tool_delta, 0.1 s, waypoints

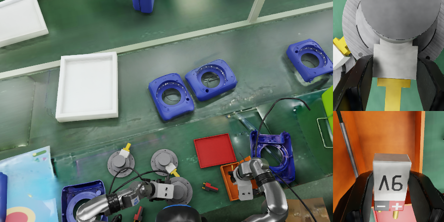R 283 1096 198, 4 100 -4, -99 4 -10, 31. L -5 1084 153, 57 82 8, -10 16 -98, 38. Camera 1167, 0 91 42, 100 0 0

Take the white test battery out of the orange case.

R501555476495499525469 L524438489524514511462
